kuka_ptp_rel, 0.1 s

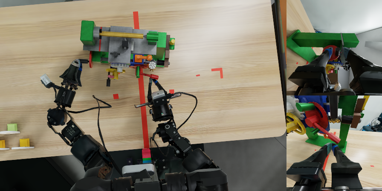R joints 0 11 -40 72 21 -23 18, 343 -45 125, 97 18 -19, 18 -98 -1, 0. L joints -19 1 -45 60 -76 -16 65, 412 200 201, 91 -42 0, 0 1 100, 31. Camera 175 0 1470, 8 -1 -100, -9 -100 0

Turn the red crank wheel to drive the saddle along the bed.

L: PTP_REL {A1 0.01, A2 0.11, A3 0.02, A4 0.09, A5 0.19, A6 -0.25, A7 -0.23}
L: GRIP(0.0)
